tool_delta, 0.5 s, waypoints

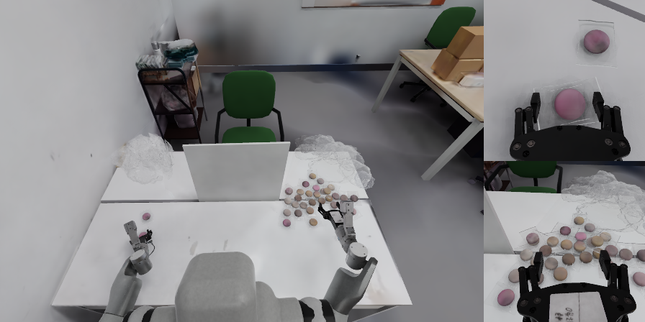R 375 897 514, -5 28 96, 100 -3 6, 70. L -521 1093 466, -43 59 69, 85 0 53, 66. Camera 1124, -1 75 66, 100 2 0

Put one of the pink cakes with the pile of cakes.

R500500500 L497500504500501500486
